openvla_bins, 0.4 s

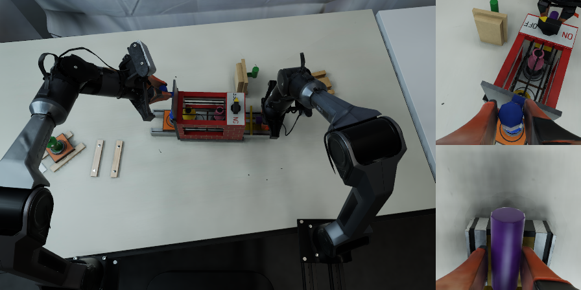R 140 -73 899, -14 31 94, -2 95 -32, 22. L -130 -129 741, 64 -1 76, 37 88 -30, 19. Camera 869, 2 -33 -94

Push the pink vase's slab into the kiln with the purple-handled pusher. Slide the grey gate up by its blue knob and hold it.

128 128 128 128 128 128 28 128 128 128 128 128 128 15
